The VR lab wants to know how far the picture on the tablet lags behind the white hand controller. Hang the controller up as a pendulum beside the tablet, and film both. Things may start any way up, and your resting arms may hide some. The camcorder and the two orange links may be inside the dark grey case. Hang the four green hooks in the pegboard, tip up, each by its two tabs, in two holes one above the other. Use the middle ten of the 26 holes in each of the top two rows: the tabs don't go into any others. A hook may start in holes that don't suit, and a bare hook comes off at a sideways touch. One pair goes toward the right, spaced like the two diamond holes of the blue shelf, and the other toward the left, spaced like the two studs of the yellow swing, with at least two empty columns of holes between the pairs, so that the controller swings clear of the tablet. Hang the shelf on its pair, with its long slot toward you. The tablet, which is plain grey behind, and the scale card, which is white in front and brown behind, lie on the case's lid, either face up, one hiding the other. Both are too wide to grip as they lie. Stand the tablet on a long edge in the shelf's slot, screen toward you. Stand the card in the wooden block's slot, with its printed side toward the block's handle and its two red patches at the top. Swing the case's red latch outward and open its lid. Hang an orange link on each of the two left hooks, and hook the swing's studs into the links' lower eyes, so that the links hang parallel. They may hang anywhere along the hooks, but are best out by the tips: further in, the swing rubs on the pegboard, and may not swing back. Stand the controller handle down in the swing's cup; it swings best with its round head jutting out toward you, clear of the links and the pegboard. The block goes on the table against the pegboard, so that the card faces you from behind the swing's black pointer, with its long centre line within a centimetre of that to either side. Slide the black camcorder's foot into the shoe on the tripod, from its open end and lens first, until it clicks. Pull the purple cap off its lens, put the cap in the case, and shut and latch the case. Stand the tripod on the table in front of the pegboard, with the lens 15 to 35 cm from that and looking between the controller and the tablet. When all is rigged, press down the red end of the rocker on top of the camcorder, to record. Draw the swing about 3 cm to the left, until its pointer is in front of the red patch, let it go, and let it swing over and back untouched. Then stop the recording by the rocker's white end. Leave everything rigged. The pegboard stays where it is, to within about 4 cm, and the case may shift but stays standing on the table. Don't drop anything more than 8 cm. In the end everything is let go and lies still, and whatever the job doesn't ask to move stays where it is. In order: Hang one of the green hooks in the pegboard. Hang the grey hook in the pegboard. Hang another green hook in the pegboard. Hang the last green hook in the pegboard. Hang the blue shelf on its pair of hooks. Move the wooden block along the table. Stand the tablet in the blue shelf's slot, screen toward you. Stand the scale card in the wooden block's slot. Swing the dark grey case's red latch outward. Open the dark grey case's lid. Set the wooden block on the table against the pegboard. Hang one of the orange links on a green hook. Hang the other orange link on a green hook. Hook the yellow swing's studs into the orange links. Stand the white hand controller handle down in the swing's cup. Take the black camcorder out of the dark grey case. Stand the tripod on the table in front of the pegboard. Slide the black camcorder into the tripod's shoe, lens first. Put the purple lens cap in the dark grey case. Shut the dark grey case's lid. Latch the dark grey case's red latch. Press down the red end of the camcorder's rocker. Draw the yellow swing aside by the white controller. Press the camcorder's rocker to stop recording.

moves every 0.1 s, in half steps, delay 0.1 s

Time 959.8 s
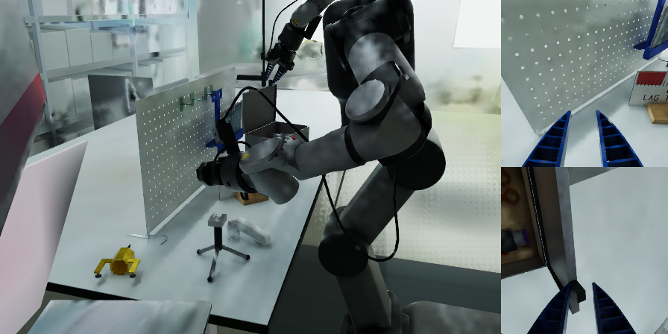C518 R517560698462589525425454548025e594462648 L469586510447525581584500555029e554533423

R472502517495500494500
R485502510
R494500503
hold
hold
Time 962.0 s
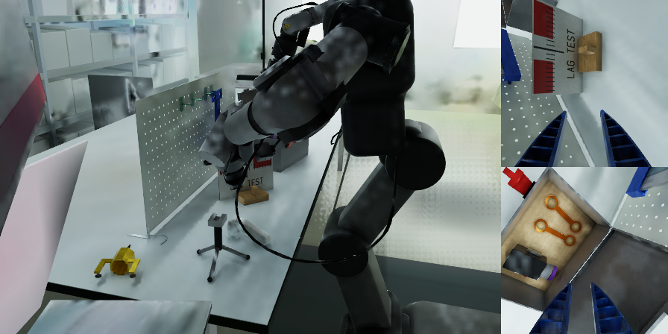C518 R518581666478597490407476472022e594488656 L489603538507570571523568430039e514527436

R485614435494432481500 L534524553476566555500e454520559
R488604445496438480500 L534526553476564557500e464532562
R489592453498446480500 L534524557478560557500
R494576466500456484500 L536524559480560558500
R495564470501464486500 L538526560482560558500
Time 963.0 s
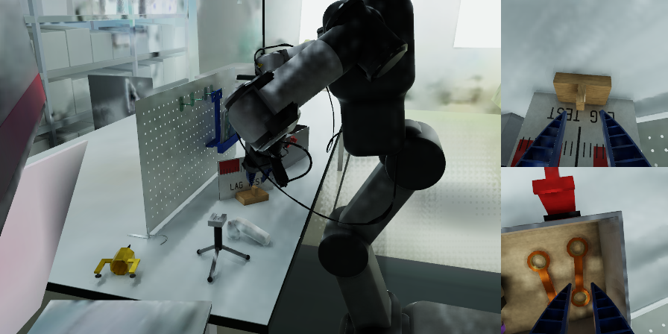C518 R517612652509598483438492422022e573518654 L505617564478587544412501453039e502542469

L507504505
L496500498e506504495
Le506506495
hold
hold
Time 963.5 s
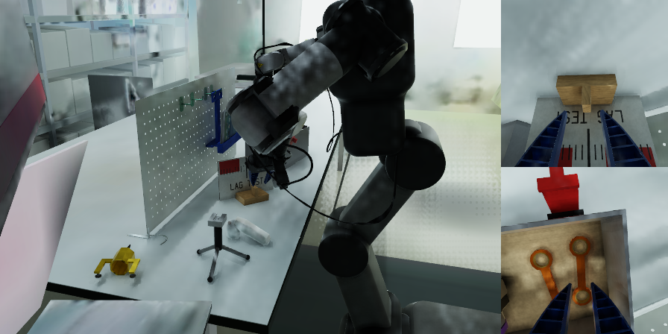C518 R517611652509598483438492422022e573517655 L505618564478587544411501454039e503544471

hold
L491520509
L484538518
L486540518
L491532513
L495526511
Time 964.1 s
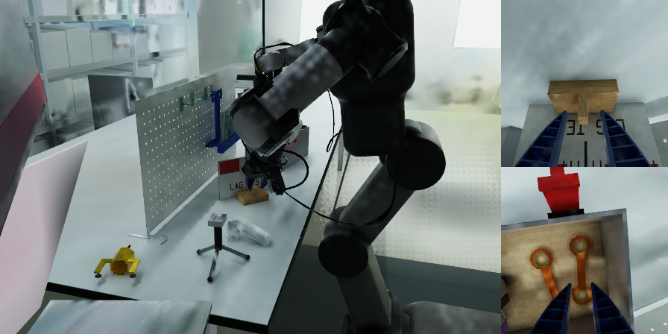C518 R517611652509598483438492422022e573517655 L502625567477587544411501454039e504546474

L495522511
L497512506
L500504502
L502502500500500500460
L502502500500500500460
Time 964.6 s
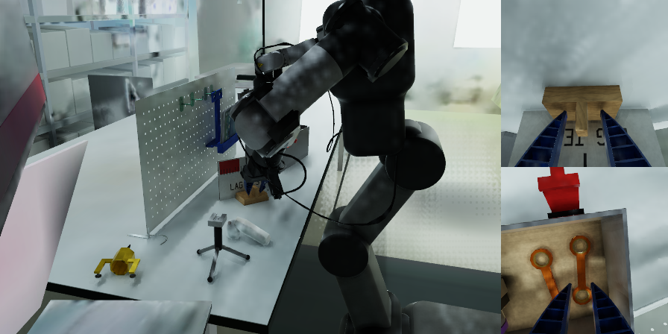C518 R517611652509598483438492422022e573517655 L501627568477587544411500454024e504547475

L502500500500500500475
L500500500500500500489
L500502500500500500488
L500502500500500500488
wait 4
L496480496500498500490
L489460493
L475452491500494502490
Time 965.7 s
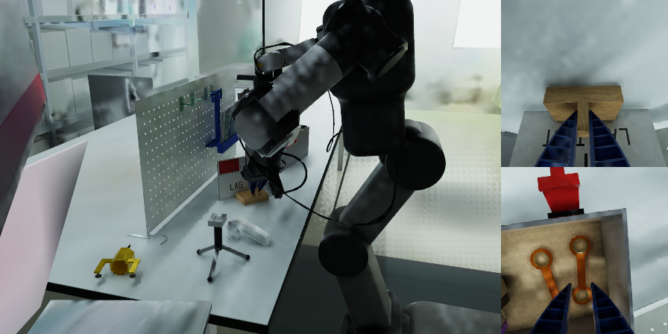C518 R517611652509598483438492422022e573517655 L500623567477587543412500452012e503545474

L467460487500492502490
L461456478502486500490
L454448469502478502490
L448452463502466502490
L446460461502458502490
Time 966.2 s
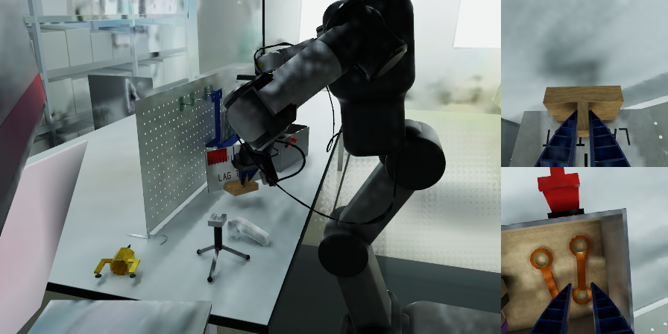C518 R517611652509598483438492422022e573517655 L491613560469587538422500437012e501542470

L438486464502454502490
L432506469502452500490
L431528475500454500490
L432538485500460502490
L443542490500468500490
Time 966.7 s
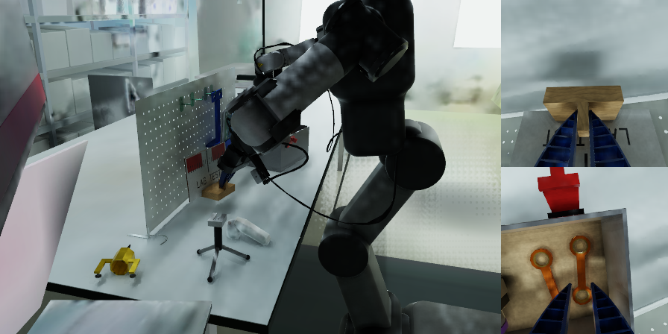C518 R517611652509598483438492422022e573517655 L472618552455587522456500410012e503544472

L447540493502474500490e497504530
L458534498502480500490e493498527
L466526500498486502490
L482512504500492500490
L494500503
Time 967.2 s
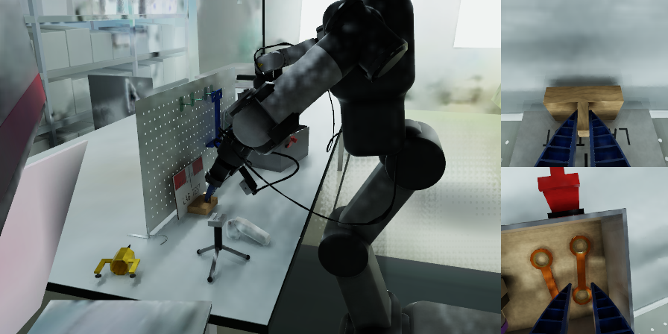C518 R517611652509598483438492422022e573517655 L465626551453587515470500405012e503546477

L496494502
L496494502
L496494502
L496496502
L496496502
hold
L498496502
L498496502
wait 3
L501500514
L503502526
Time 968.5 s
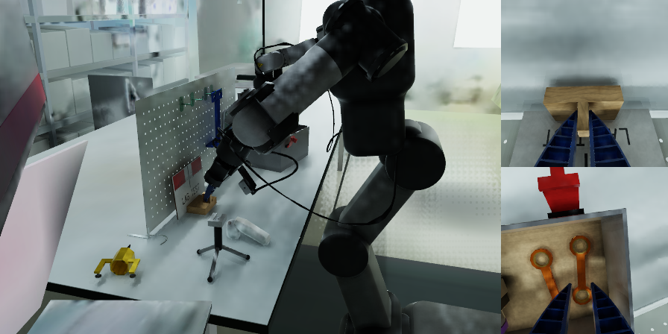C518 R517611652509598483438492422022e573517655 L464625553453587516470501405012e503547480

L504504534
L503506532
L503506532
L503504532e492490537
L503504532e492488537
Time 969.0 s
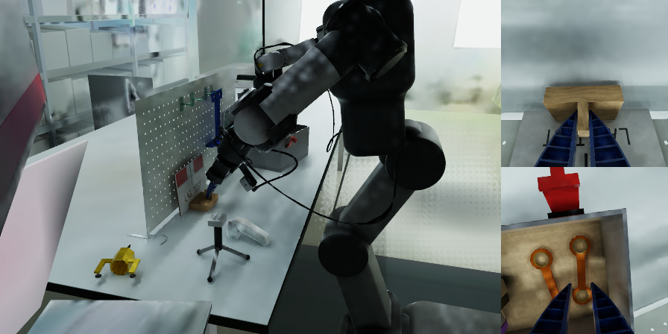C518 R517611652509598483438492422022e573517655 L465626561453587516470501405012e503547487

L501502532
L503504530
L503504528498500498490
L501504524
L496502523
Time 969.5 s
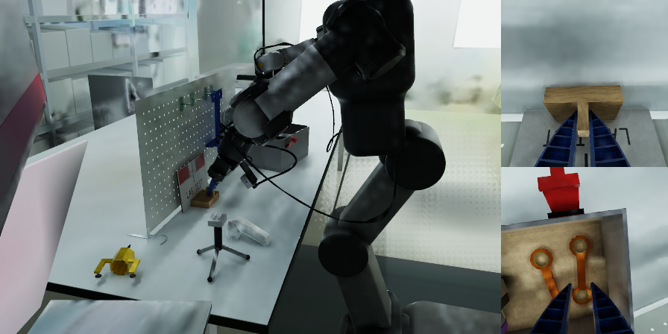C518 R517611652509598483438492422022e573517655 L465627568453587515470500405012e503546495

L496502517
L495502513
L495502509
L494504505e493490507
Le492490503
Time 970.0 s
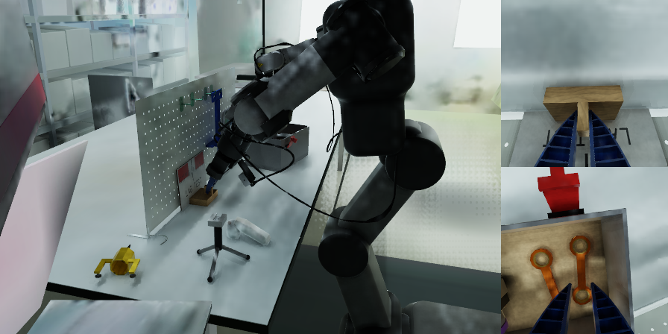C518 R517611652509598483438492422022e573517655 L463627571453587515470500405012e503545498

hold
L502502498500500500514
L502502498500500500514
L502502498500500500511
L502502498
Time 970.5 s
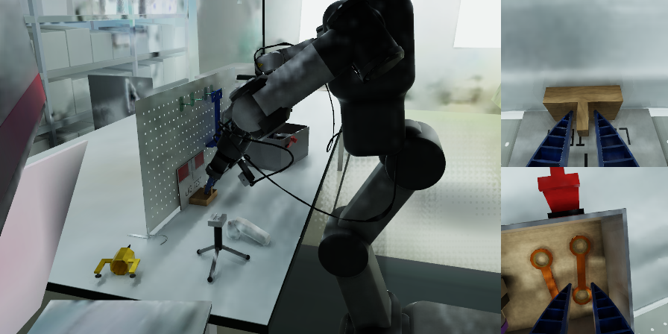C518 R517611652509598483438492422022e573517655 L463627571453587515469500405024e503544498

L500504498
L500504498
L500504496
L513482493
L525460489
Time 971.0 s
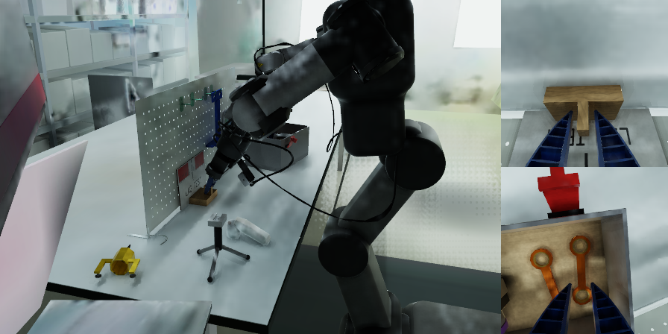C518 R517611652509598483438492422022e573517655 L465624570453587515469500405024e502543497

L529450493
L527448493
L516470496
L504492500e492490499
L502502496e494492501
